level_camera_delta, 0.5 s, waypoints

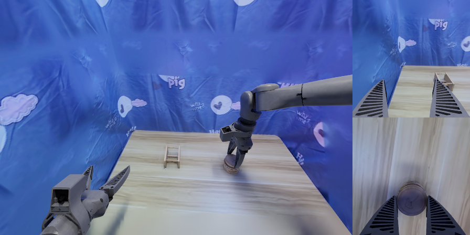R 283 588 461, 0 100 0, -9 0 100, 75. L -234 434 299, 0 35 94, 100 1 0, 119. Base. Camera 660, 0 58 81, 100 0 0

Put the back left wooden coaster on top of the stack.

R499509498500500500516 L500500500 B500500500
